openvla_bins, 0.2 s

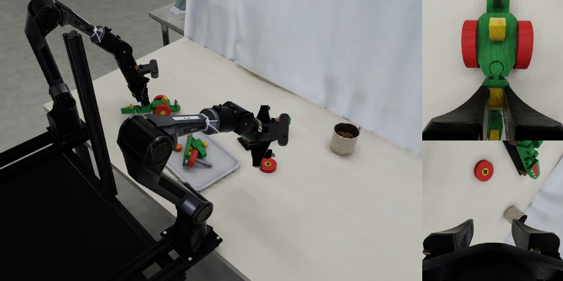R 165 8 1147, 48 27 83, 16 -96 22, 56. L -230 -143 1488, 26 67 70, 20 67 -72, 14. Camera 967, 0 -74 -68

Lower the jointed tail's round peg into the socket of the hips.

128 128 128 128 128 128 145 128 130 129 128 128 128 0
